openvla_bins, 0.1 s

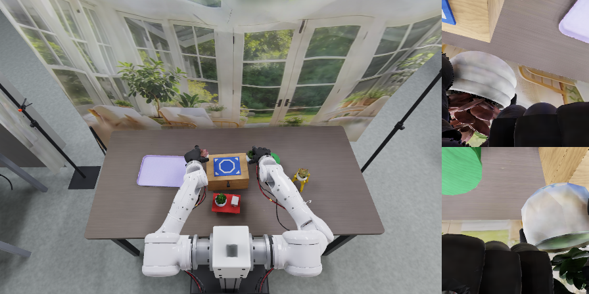R 187 61 1399, -59 22 78, -40 75 -52, 55, tips -4 -105 202, 3 -180 198, -2 -123 118, 10 -123 107, 24 -120 99. L -110 54 1382, 49 1 87, -71 -57 41, 55, tips -36 105 201, -31 174 200, -28 122 116, -12 121 111, 6 120 103. Camera 1365, -2 -57 -82

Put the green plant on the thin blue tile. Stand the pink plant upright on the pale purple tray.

108 129 124 128 127 126 111 128 128 128 128 128 128 128 128 128 128 128 128 128 128 128 106 124 131 129 123 121 114 128 128 128 128 128 128 128 128 128 128 128 128 128 128 128
